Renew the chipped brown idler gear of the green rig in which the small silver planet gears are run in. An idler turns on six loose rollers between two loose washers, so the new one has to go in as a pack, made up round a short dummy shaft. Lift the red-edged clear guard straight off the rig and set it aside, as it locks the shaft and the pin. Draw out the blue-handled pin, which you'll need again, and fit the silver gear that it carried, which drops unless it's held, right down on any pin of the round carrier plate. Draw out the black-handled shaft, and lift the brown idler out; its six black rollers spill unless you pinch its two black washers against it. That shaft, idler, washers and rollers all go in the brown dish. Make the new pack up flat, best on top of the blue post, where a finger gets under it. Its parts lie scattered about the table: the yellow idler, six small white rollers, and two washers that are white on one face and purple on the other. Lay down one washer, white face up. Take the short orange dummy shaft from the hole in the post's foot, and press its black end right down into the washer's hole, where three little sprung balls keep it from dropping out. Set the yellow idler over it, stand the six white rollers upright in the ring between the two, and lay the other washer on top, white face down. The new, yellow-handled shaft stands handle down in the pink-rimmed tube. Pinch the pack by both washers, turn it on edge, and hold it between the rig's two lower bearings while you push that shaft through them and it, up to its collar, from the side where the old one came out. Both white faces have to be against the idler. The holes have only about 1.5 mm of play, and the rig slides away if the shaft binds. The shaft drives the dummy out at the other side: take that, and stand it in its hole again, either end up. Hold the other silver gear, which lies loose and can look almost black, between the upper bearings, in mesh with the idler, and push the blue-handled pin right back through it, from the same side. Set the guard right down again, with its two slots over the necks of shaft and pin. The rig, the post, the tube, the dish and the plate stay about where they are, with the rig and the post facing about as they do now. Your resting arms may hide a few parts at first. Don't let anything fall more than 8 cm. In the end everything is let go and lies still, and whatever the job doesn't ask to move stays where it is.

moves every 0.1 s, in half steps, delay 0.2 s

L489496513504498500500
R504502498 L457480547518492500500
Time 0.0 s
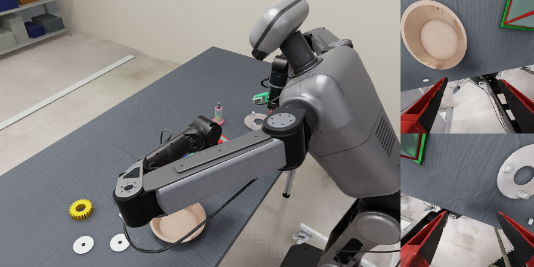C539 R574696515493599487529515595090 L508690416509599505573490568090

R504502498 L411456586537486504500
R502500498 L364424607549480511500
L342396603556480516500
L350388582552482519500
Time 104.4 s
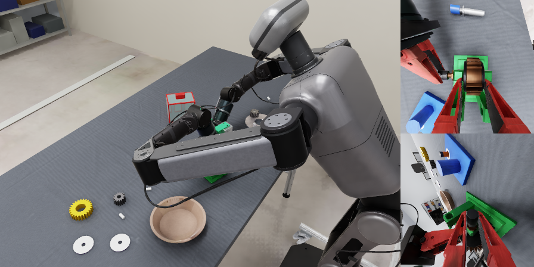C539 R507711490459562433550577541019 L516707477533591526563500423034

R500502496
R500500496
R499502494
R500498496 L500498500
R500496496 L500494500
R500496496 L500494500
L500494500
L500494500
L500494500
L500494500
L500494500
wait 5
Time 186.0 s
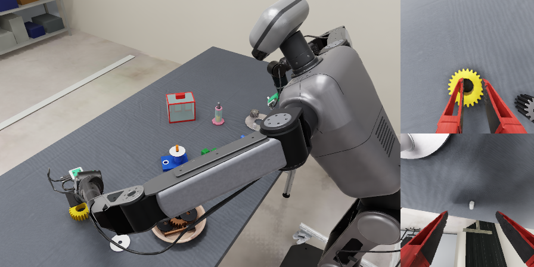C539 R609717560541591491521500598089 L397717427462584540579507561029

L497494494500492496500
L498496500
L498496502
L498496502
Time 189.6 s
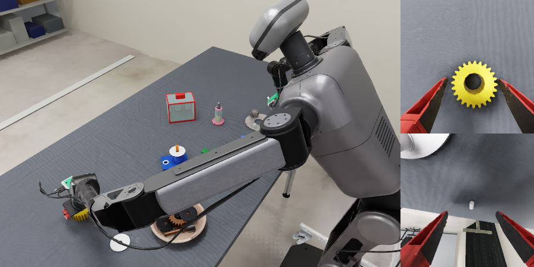C539 R609717560541591491521500598089 L395723424464587534570500572089

L502510502
L502508502
L504506500
L502504500
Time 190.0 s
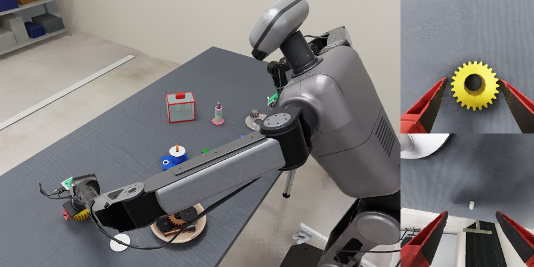C539 R609717560541591491521500598089 L395724424464587534570500572089

L502504498
L502504500
L502504498
hold
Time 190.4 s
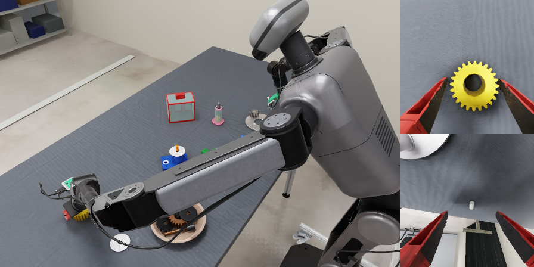C539 R609717560541591491521500598089 L395724424464587534570500572089

hold
hold
hold
L500500500500500500460
L500500500500500500460
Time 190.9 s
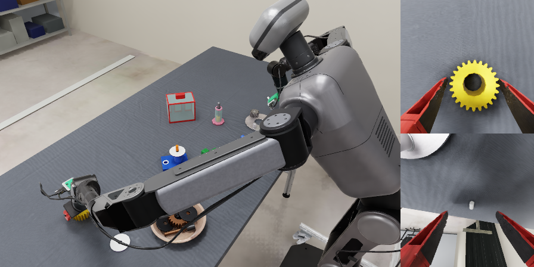C539 R609717560541591491521500598089 L396725424465587534570500572089

L500500500500500500460
L500500500500500500460
L500500500500500500460
L500488498
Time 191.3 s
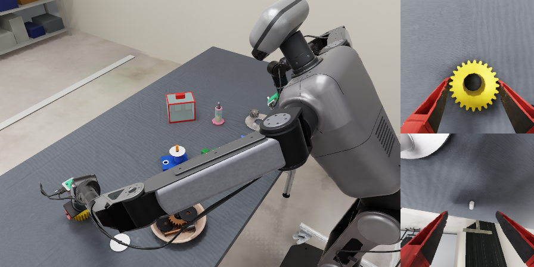C539 R609717560541591491521500598089 L396725424465587534570500572076

L498476498
L498466500
L492460499
L486466499
L488478499
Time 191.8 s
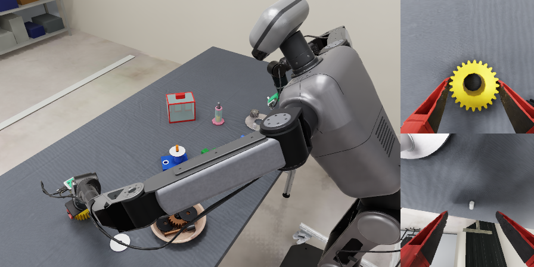C539 R609717560541591491521500598089 L397723424466588534570500571076

L492486501
L492488501
L492488501
L492488501
L492488501
L496492500
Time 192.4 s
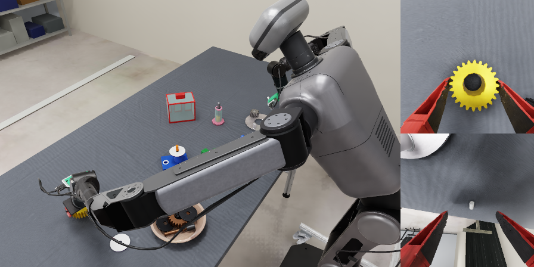C539 R609717560541591491521500598089 L396721424465588534570500571076

L498496500
hold
hold
L515496527500508500490
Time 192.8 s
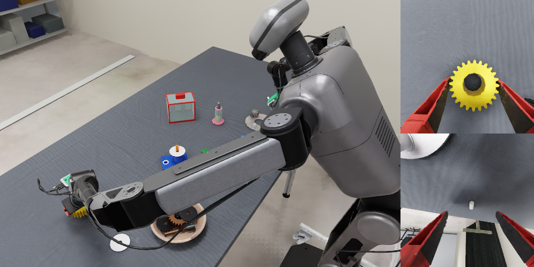C539 R609717560541591491521500598089 L396720424465587534570500571076

L556482591502528496490
L614462669505554493490
L675436729509576493490
L628452663508554495490
L649442649508560497490
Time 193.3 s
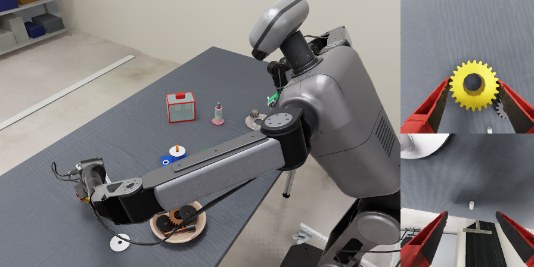C539 R609717560541591491521500598089 L410715442476588541584498554076

L687430635502576502490
L730414641506586499490
L707422613506576501490
L629452559502548504490
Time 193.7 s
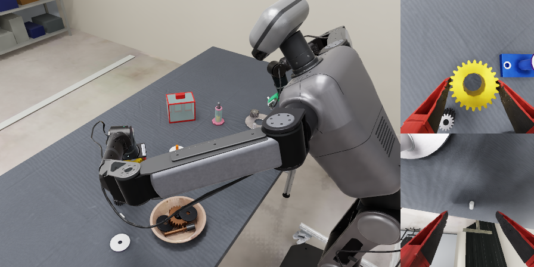C539 R609717560541591491521500598089 L449701474504586551600494502076

L552480521500520502490
L513496505
hold
hold
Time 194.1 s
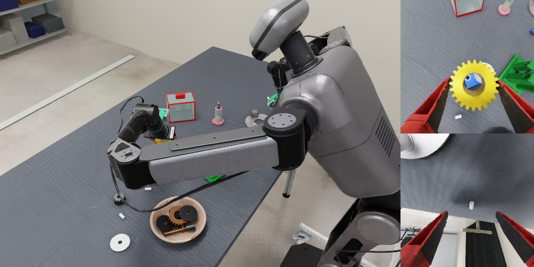C539 R609717560541591491521500598089 L465695482514586550598495481076

hold
L525508507498510504490
L564520519497528508490
L585522525499532508490
L564516519500520502490
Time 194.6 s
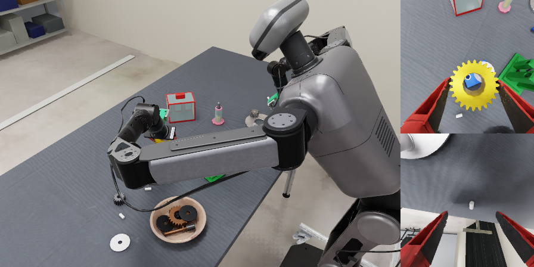C539 R609717560541591491521500598089 L467696482513587548597498477076

L527508507500508500490
L504504500
hold
hold
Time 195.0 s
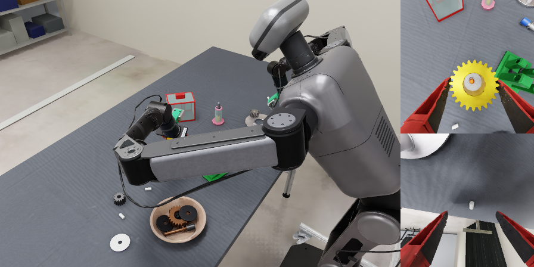C539 R609717560541591491521500598089 L476697485517587546594500466076

L500504500
L500506502
L500512500
L498516500
L500518500
L500516500
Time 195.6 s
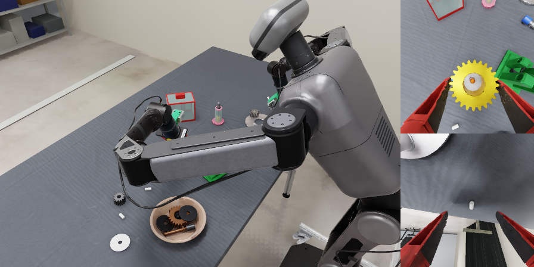C539 R609717560541591491521500598089 L476699485517587546594500465076

L502512502
L502510502
L502510502
L504510504
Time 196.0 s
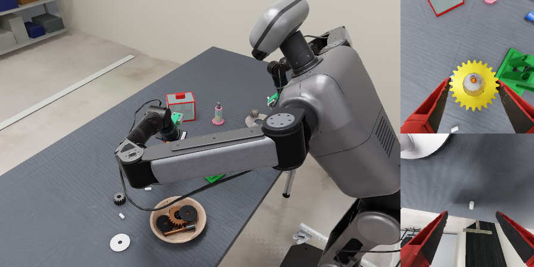C539 R609717560541591491521500598089 L475702484517587546594500466076

L504510504
L504508504
L504508504
L502506504
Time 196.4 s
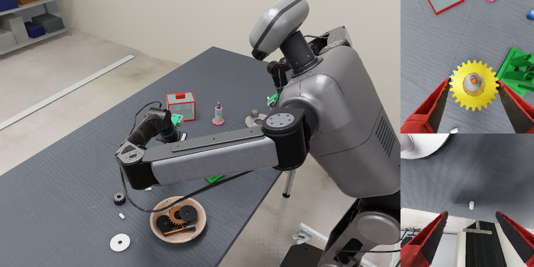C539 R609717560541591491521500598089 L476703484517587546594500466076

L504506504
L504506504
L504506504
L502506504
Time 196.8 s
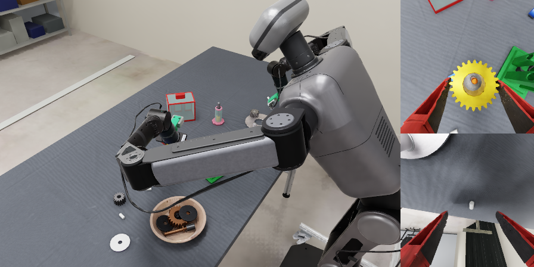C539 R609717560541591491521500598089 L476705484517587546594500466076

L502506504
L502504504
L504504504
L505504506
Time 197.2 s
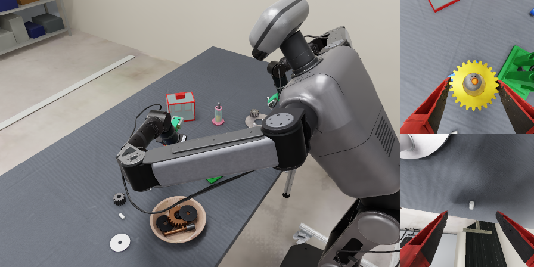C539 R609717560541591491521500598089 L475706484517587546594500466076

L505504506
L504504504
L504506504
L502504504
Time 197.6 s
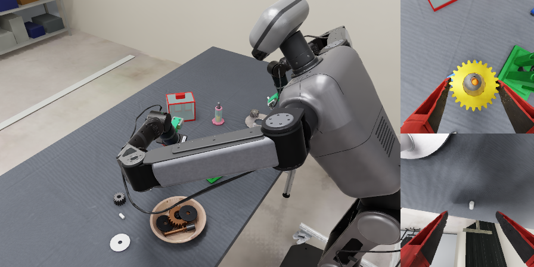C539 R609717560541591491521500598089 L476707484517587546594500466076

L502504504
L502504504
L504502504
L504500504
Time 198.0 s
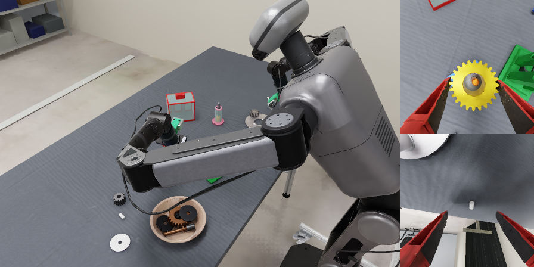C539 R609717560541591491521500598089 L475707484517587546594500466076

L504500504
L502500504
L502500504
L504500504
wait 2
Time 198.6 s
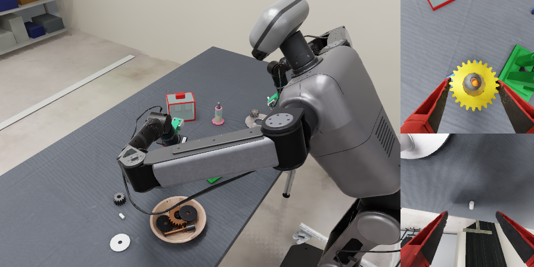C539 R609717560541591491521500598089 L476708484517587546594500466076

hold
hold
L500502500
L502504502
L502504502
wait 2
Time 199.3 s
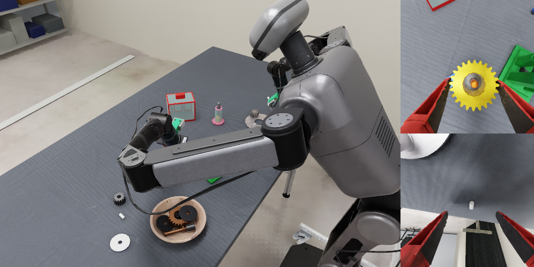C539 R609717560541591491521500598089 L476708485517587546594500465076

hold
hold
L500500500500498500514
L500500500500500500513
L500500500500500500511
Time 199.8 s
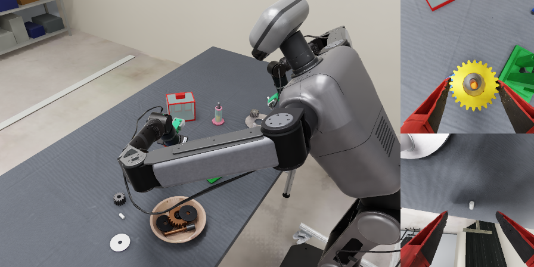C539 R609717560541591491521500598089 L476708485517587546594500466077

hold
L500502496
hold
hold
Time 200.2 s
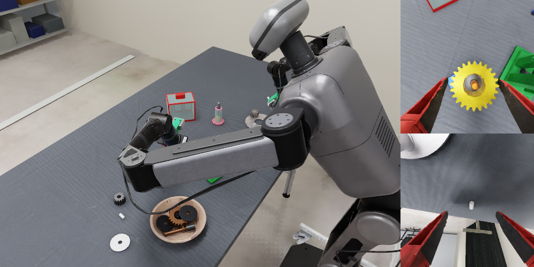C539 R609717560541591491521500598089 L476708485517587547594500466088

L500490496
L497478494
L497468492
L493466491
L491468491
L491470491
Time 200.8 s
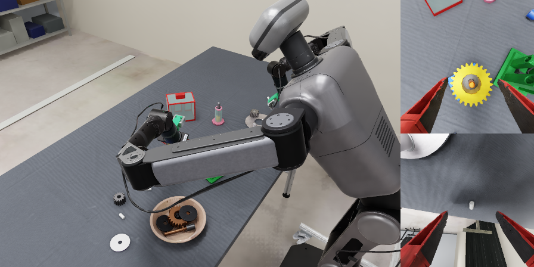C539 R609717560541591491521500598089 L477704485518587547594500465088

L493482495
L496492496
L498498496
L498500496
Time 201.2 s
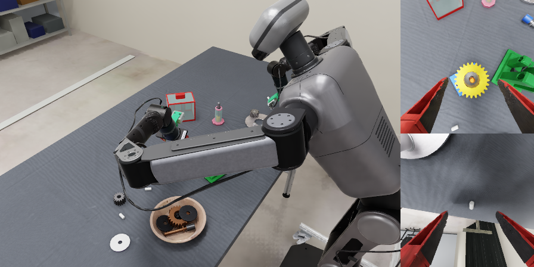C539 R609717560541591491521500598089 L476699484517587547594500465088

L498500496
hold
hold
hold
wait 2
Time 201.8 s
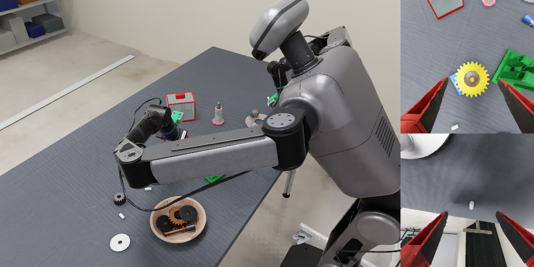C539 R609717560541591491521500598089 L476699484517587547594500466088

R502518502
R508554501
R514566499498502500500
R509540493
R504512498
hold
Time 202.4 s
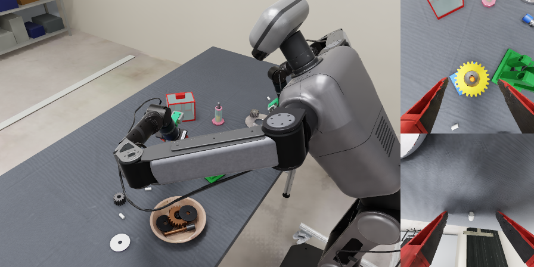C539 R611725560540591490522500598089 L476699484517587547594500466088

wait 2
R500504498
R502506498500498498500
R502506498
R502506498
R502506498500500500460
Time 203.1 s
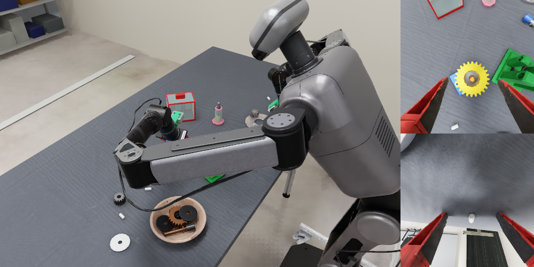C539 R611725560541591491522500598089 L476699484517587547594500466088

R502506498500500500460
R500506498500500500460
R498506498500500502460
R498506500500500502460
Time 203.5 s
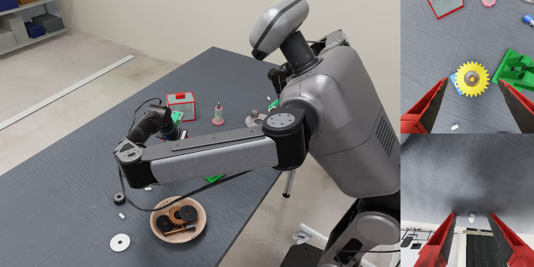C539 R612725560542590490521500598044 L476699484517587547594500466088

R498506500500500502471
R498504500500500502489
R498504500500500502491
R498506500500500502491
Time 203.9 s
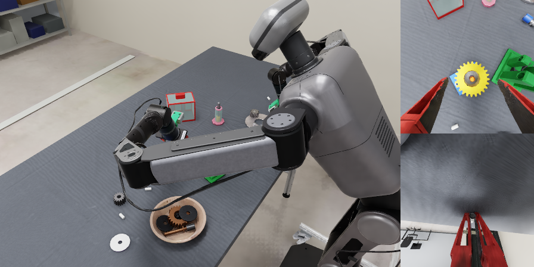C539 R612725560542590490521500598009 L476699484517587547594500466088

R500506500500500502491
R498492500
R498480500
R498470500
R500466502
R505474506
R504482504
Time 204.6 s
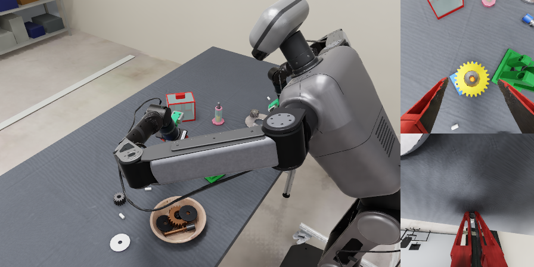C539 R611723560540591491520501598009 L476699484517587547594500466088

R504486502
R504488502
R504488504
R504488504
R502490504
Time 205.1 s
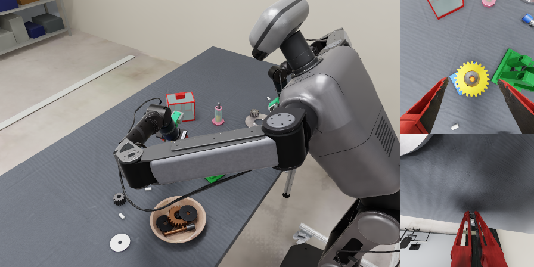C539 R611723560540591491521501598009 L476699484517587547594500466088

R502494502
hold
hold
hold
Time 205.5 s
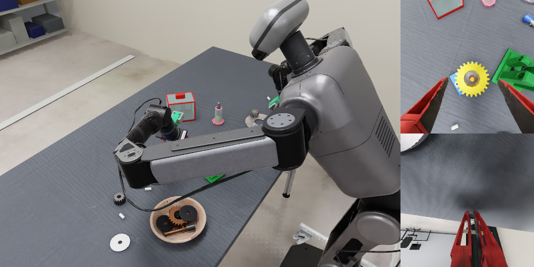C539 R611721560541591491521501598009 L476699484517587547594500466088

hold
L493498487498494496500
L475496450492474485500
L449490403487450469500
L429480359483430458500
L422470331483416452500
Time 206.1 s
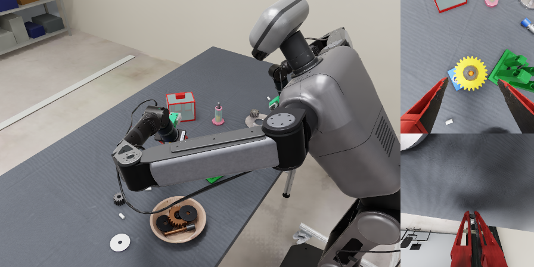C539 R611721560541591491521501598009 L474699475521587545597486482088

L429460320483408450500
L443452327487408449500
L460450347491418455500
L471458378494434464500
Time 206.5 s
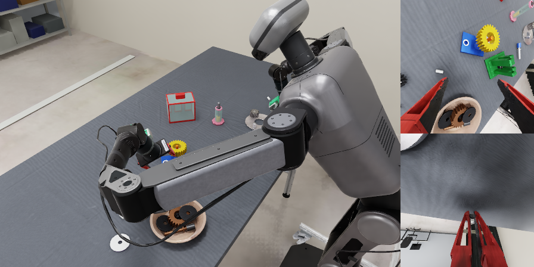C539 R611721560541591491521501598009 L464693449525584547583456534088

L482472421498458478500
L490488465501482492500
L497496492
hold
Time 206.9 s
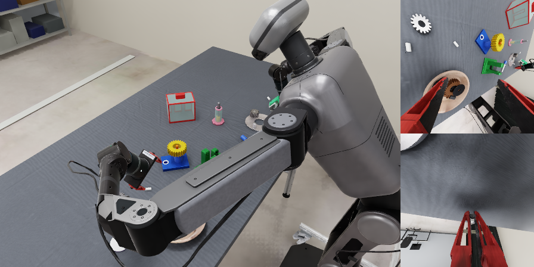C539 R611721560541591491521501598009 L460686428524581554552442563088

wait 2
L503508494498496496500
L513532468492482483500
L527562433486462465500
L539590389477444450500
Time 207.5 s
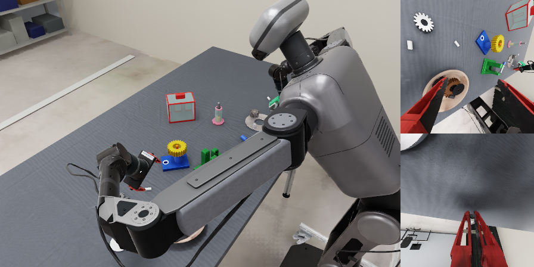C539 R611721560541591491521501598009 L460686427524580554548441565088

L551606354468430441500
L563608330459422438500
L575598313453418437500
L578580309452420443500
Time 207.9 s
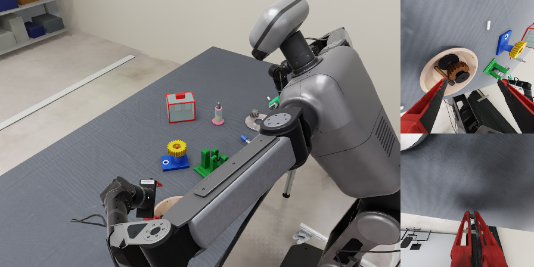C539 R611721560541591491521501598009 L469704405531579553488448585088

L575562315451426451500
L567542332455436458500
L554524366463450470500
L537512412474470483500
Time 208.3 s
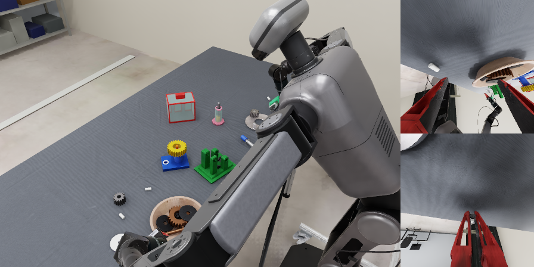C539 R611721560541591491521501598009 L481715376534582547438483576088

L518504458489488493500
L504502485
L501502494
L500502496
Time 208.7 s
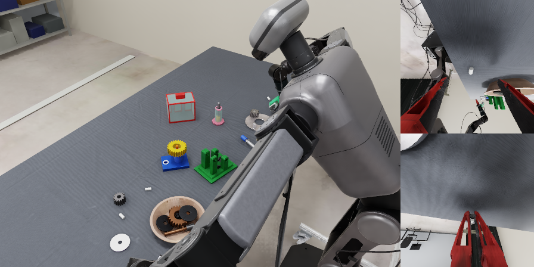C539 R611721560541591491521501598009 L487717362535584542423501564088

hold
hold
hold
R458498502505494512491
R348482508518476540491
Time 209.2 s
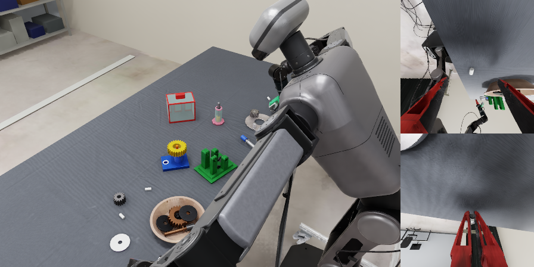C539 R611721560541591491521501598009 L487717361535584541423501564088

R215440502532456577491
R277450487518464558491
R254402460521458570491
R220340439532450591491
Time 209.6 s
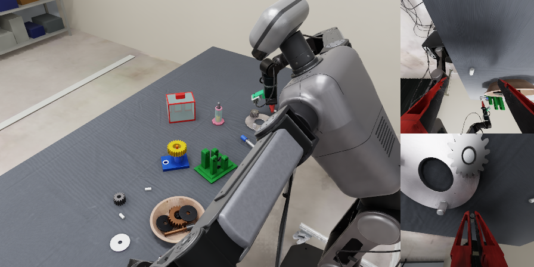C539 R573713561506599510503490599009 L487717361535584541423501564088

R284368438519458568491
R345376424514464553491
R391396441513474543491
R423426452507478529491
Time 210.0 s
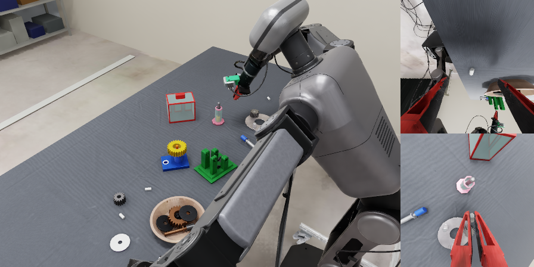C539 R536689553459589521489472595009 L487717361535584541423501564088

R478482480501492508491
R498502496
hold
hold
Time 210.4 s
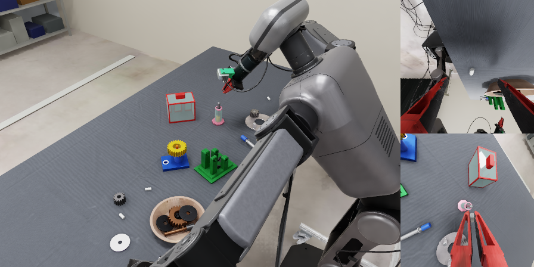C539 R526679547446582520484466593009 L487717361535584541423501564088

hold
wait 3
R487502493498500502491
R455512477491496509491
R412524447484488518491
